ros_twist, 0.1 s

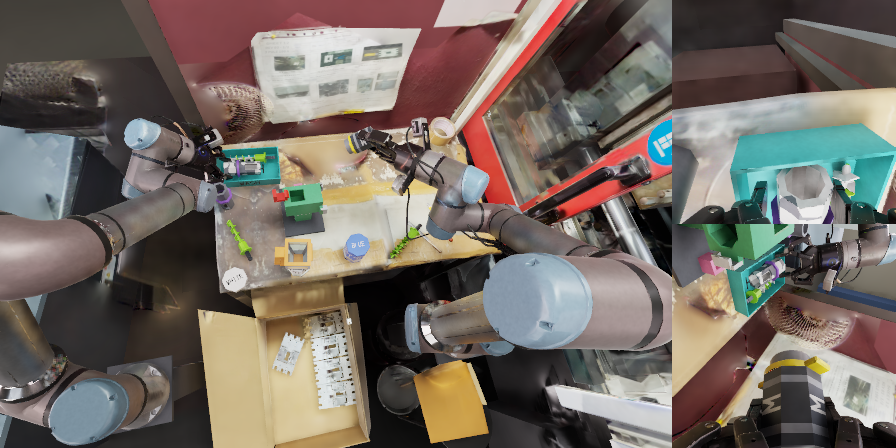R 525 -222 276, 71 61 -35, 3 47 88, 51. L 622 179 36, 12 -49 -86, 98 -5 17, 54. Camera 63 10 982, 32 -15 -94, -17 -98 10

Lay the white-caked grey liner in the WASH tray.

right_twist: {linear: {x: 0.000, y: 0.000, z: 0.000}, angular: {x: 0.00, y: 0.00, z: 0.00}}
right_gripper: {position: 0.010}
left_twist: {linear: {x: -0.012, y: 0.039, z: 0.073}, angular: {x: 0.00, y: 0.00, z: 0.00}}
left_gripper: {position: 0.058}
